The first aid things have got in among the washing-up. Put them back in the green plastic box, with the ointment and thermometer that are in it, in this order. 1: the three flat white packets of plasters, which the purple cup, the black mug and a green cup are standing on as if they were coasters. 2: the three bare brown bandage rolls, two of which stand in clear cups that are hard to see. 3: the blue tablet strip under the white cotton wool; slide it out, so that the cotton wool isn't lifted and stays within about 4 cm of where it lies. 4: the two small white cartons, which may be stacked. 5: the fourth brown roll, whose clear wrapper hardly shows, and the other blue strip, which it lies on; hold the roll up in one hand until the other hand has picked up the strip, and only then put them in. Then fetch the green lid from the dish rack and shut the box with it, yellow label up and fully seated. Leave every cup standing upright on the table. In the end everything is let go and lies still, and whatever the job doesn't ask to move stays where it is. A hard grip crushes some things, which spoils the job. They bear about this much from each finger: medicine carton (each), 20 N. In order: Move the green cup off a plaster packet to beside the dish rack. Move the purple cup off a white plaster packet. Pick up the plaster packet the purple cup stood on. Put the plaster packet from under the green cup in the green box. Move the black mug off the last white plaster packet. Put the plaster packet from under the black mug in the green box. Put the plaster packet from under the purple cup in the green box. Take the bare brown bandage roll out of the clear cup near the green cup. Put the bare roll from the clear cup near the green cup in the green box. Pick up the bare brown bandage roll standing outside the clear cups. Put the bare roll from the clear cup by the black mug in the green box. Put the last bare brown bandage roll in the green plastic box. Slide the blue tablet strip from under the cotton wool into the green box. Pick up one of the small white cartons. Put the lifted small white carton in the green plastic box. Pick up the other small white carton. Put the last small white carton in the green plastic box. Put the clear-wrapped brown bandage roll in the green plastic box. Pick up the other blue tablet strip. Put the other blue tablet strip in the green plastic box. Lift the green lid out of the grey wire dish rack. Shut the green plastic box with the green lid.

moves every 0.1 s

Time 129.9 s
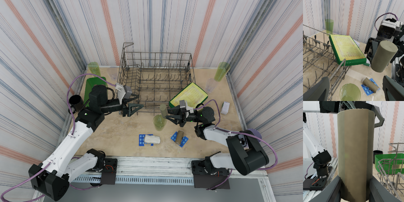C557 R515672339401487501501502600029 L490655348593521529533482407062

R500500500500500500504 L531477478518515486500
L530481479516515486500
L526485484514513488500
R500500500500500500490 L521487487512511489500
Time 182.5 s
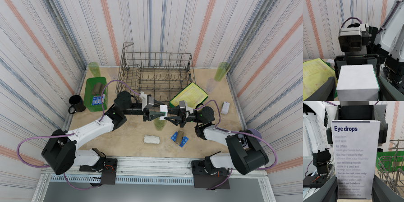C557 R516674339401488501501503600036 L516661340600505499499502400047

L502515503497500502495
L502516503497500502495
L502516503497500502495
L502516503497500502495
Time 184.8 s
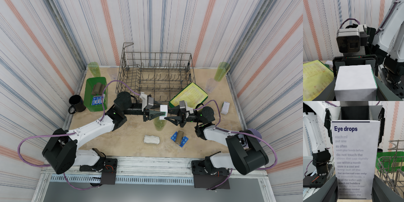C557 R516674339401488501501502600040 L516662340600504497497502400037

R500500500500500500521 L501515504497498503500
R500500500500500500512 L500511503497499502500
hold
L499494499
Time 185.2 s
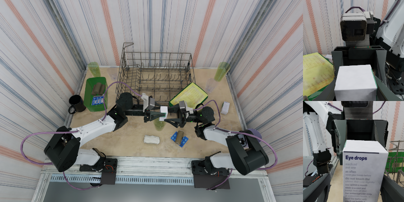C557 R516674339401488500500502600056 L517667341600507498499499400037

L499494499
R515501502500501496500 L484494498
R529502502500501493500 L469494498
R527504502499501493500 L470493497
R528509503496502492500 L464490496499498500500
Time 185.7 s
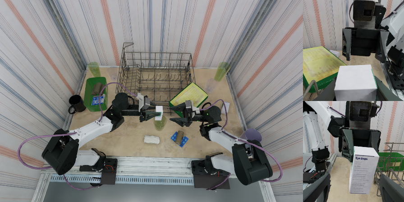C557 R522671338400491502502497600056 L511669343600509502502496400037

R528514504491503491500 L463491491497497502500
R534514507490505490500 L456497490494495504500
R531512507488508493500 L454502491491493505500
R526515506484510495500 L455509491489493506500
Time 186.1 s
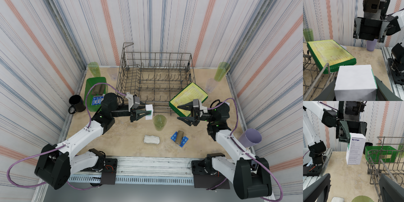C557 R532669340401497510510497599056 L498668345598513513514492401037

R523518506481512497500 L457513491487494507500
R523517508481514498500 L457514490486494507500
R524515509482515499500 L457514488486494507500
R523515511482516500500 L458511487487494506500
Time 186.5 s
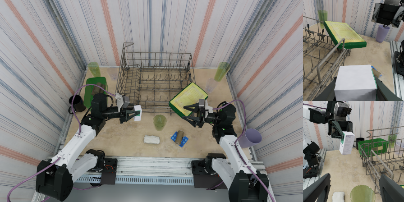C557 R539670341403500523523507597056 L483675347594524524529481406037

R524514511482516500500 L459508486488495505500
R524513512482517500500 L460504486489495504500
R525512513483518500500 L463499486490496504500
R526510513484519500500 L464499486490496504500
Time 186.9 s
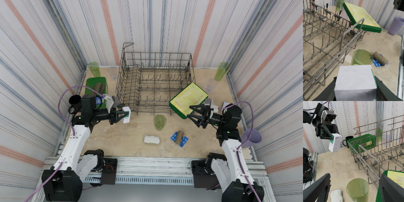C557 R546670343407503538538517591056 L468680349587536534544474414037

R527511514483519500500 L465501487489495504500
R525512513484518500500 L470501487489496502500
R527514513484519501500 L471501489489495502500
R529516513483520501500 L470500493489493503500
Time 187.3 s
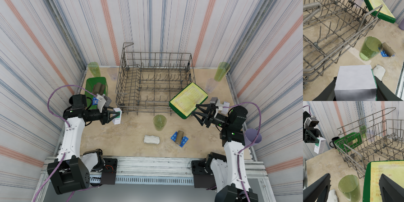C557 R553670346416507554553526580056 L455684350581546537554467423037

R526514511485517501500 L475497495491493503500
R527515512485518500500 L473499500490491504500
R530517513485520500500 L471500504488489505500
R525517511487517500500 L477497504490491504500
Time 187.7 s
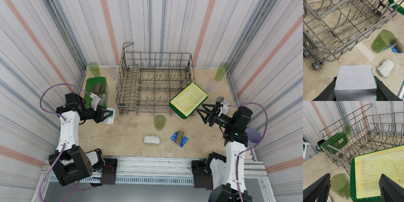C557 R561672349427513567566534566056 L445688353572556540565464433036

R527518511487517500500 L476497509490490505500
R528519512486518500500 L474498513489489506500
R527517511488517500500 L476497513490488505500
R527519512485515497500 L475498518488486506500
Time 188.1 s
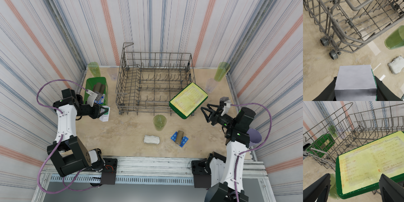C557 R568675352438520576576538553056 L437691358563567539574464443036

R529522512480513496500 L474498523487484507500
R525521511482510496500 L478495523490486505500
R526528510479509495500 L480495527490485506500
R526533507477509494500 L483495532490485507500
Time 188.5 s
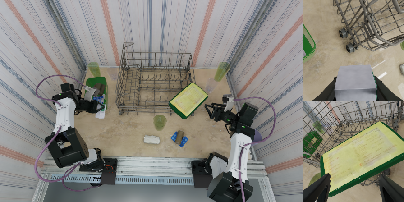C557 R575678356446534577582543538056 L430693365551577537584464458036

R523527505481508494500 L487492530492487506500
R524528506481508493500 L486493534492485507500
R525532505479508493500 L485493536490483508500
R523529505481507494500 L487492533492485507500
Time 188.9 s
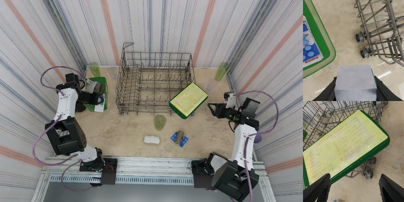C557 R582683360454550574587543525056 L427695376539586533591470471036

R525531506479508494500 L486493535491484507500
R526533506478508493500 L485495533489482508500
R523529505481507494500 L488494529491485507500
R525534506479508493500 L485499525488484507500
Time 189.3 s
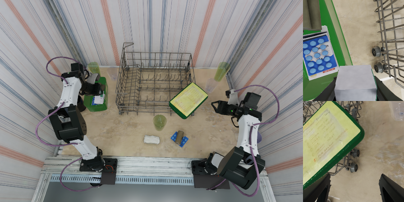C557 R589690363464564568591540511056 L423696389526592530596478484036

R526537506477508493500 L481502523486482508500
R520531505480506495500 L485500516488484506500
R522534504479507495500 L482507512487484507500
R523535503477508494500 L479511507486483508500
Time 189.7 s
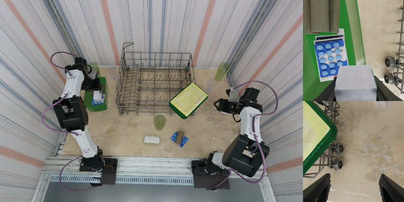C557 R596696368472576558594534499056 L417699397514596523599486499036

R519531503480507495500 L480508507488485507500
R522535503478509495500 L488504500492489504500
R524537502475510494500 L496497492494493501500
R520532501479508496500 L500491492497496500500
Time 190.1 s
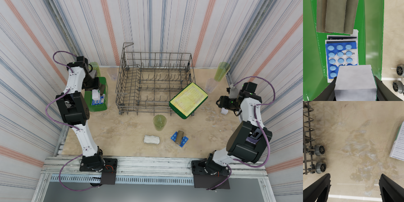C557 R604703373482586547596527488056 L413704399507598517599492508036

R522535500477509495500 L501490494498497499500
R523537498475510495500 L502490496499497499500
R519532498478508496500 L502490496499497499500
R519534495477508496500 L502490496499497499500
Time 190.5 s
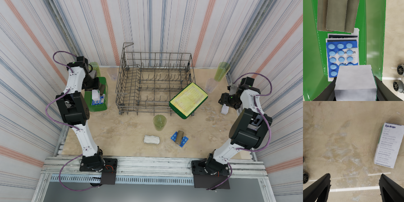C557 R611710377490593535596519478056 L413704399506598516599492509036

R518533492477508496500 L502490496
R519532494477508496500 L503490496
R512528489481507497500 L503490496
R509526484482506498500 L503490497
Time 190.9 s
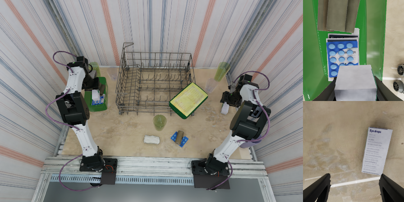C557 R616715380496597525595511470056 L413704399506598516599492509036

R508523483482505499500 L503490497
R509524487483505499500 L503490497
R508525486483504500500 L503490496
R505524483484504500500 L503490496
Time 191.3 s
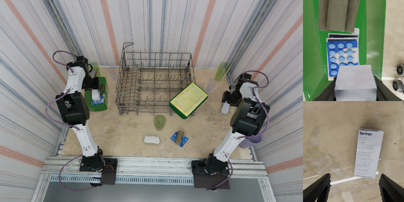C557 R619717381499598518594507466056 L413703399506598516599492510036

R505522484484504500500 L502492497
R505521484485504500500 L502493497
R505522485485503500500 L502494497
R503521483485503501500 L502494497
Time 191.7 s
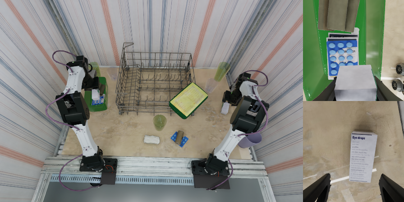C557 R622719382502599514593504464056 L413702399506599516599492510036

R500519482486502501500 L502494497
R499517481487502502500 L502494497
R497516480488502502500 L502494497
R497516481489501502500 L502494497
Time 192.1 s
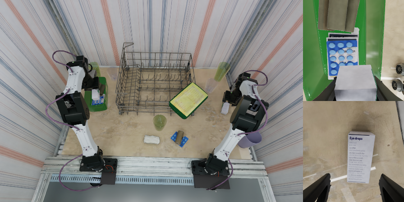C557 R622720382502599512593502463056 L413702399506599516599492510036

R497517482489501502500 L502494497
R497517482489501502500 L502495498
R497517482489501502500 L502496499
R497516482489501502500 L501497499
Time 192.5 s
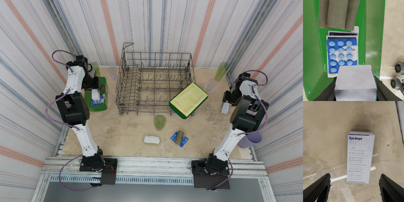C557 R622720382502599512593502463056 L413702398506599515599492511036

R497517482489501503500 L501497500
R497515484490501502500 L501497500
R497513485491501502500 L501498500
R498511486492501502500
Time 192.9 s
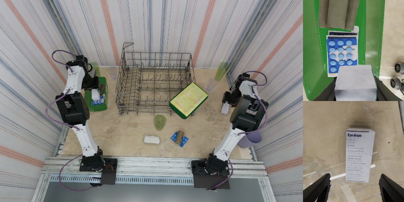C557 R622721381502600509593502462056 L413701398506599515599492511036

R498511486492501502500 L501498500
R498511487492501502500
R498511487492501502500
R498511487492501502500
R498511487492501502500
R498511488493501502500
R498509489494500502500
R499506491495500501500
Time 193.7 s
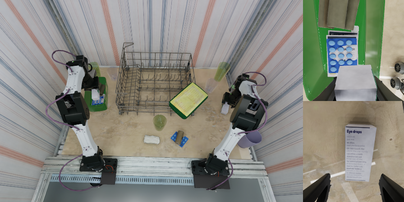C557 R622722380501600507593502462056 L413701398507599515599492511036

R499506491495500501500
R499506491495500501500
R499506491495500501500
R499506492495500501500
R499506493496500501500
R500504495
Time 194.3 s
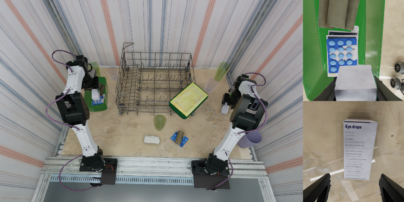C557 R621723379500600504593501462056 L413701398507599515599492511036

R500502496
R500502497
R501508496499502500500 L499510506499501500500
R503515496499504500500 L498520512497501499500
R503522496499504500500 L498533513496501499500
R502529496498503501500 L499547511493501499500
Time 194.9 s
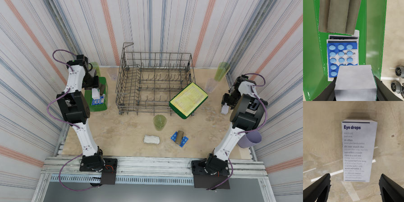C557 R621725378500600504592501461056 L412704401507599514599492511036

R502530496 L500554506492502499500
R502527497 L501555503493502499500
R502519498 L500550501495502499500
R502512498 L499544501496501499500
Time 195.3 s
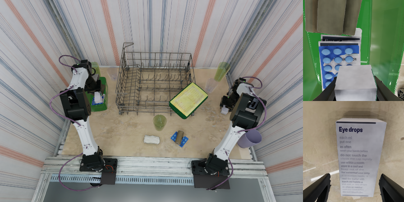C557 R621731378500600502592501460056 L413715401508599508599491512036

R502509498501502500495 L499532503
R502509496500502500495 L499525503
R501509496500502500495 L500521500
R501508496500501500495 L500521498
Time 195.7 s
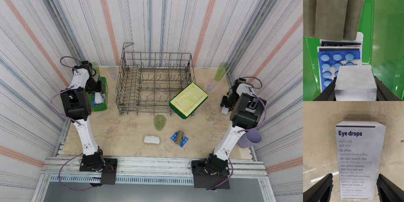C557 R621731379500600503592501460050 L413718402508599509599491511036

R501508495500501500495 L500521497497501500500
R502507495499501500495 L501520497497501500500
R501507495499501500495 L501519497497501500500
R502506496500501500495 L500519497497501500500
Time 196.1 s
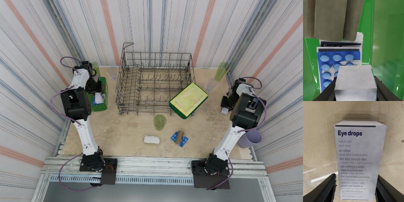C557 R621731379500600503592501460043 L413718402508599509599491511036

R502506496500501500495 L500519497497501500500
R502506496500501500495 L500519497497501500500
R501506496500501500495 L500519497497501500500
R501506496500501500495 L500519497497501500500
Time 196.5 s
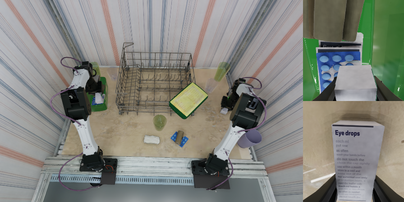C557 R621732379500600503592501460037 L413719402508599508599491511036

R501505496 L500516497497501500500
R500505496 L500511499
R500505496 L500505500
R500505496 L500502500500501500508
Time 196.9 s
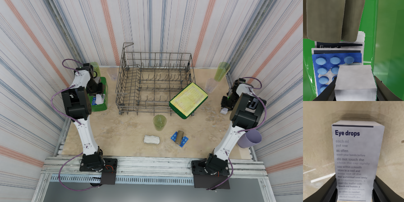C557 R621732379500600503592501460036 L413722402508599506599491511038

R501505496 L500501500500501500508
R501505496 L500501499500501500505
R500505496
R500505496 L500502499
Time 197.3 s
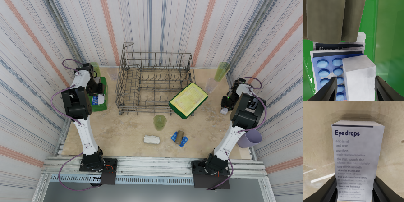C557 R621732379500600503592501460036 L413722402508599507599491511044

R500505495
R500505495
R500505495
R499505495
R500505495
R500505495 L500486499501501500500
R500505495 L500471499503500500500
R500505495 L500457500505500501500
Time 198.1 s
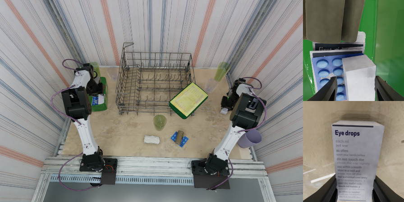C557 R621732379500600503592501460036 L413722402508599506599491511044

R499505495 L500443500507500501500
R500505495 L501432500509500501500
R500505495 L501438497508500501500
R500505495 L506438490510502499500
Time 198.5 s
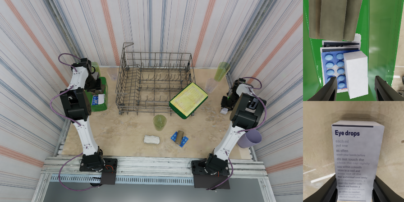C557 R621732379500600503592501460036 L413711403507599512599492510044

R500505495 L512440482510505497500
R500505495 L516440478511507495500
R500491495 L525436468514511491513
R499476495 L532436460516515488513
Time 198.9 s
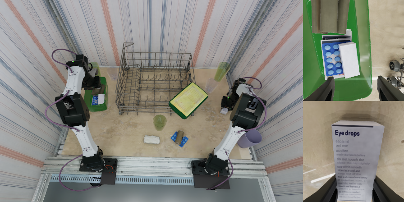C557 R621732378500600503592501460036 L417697397512597520599488502053

R495460494502500502500 L538435455518517486507
R491445492505499503500 L541433456520519485500
R488442492511498505500 L537439462519517486500
R485444493515496506500 L532447465516515487500
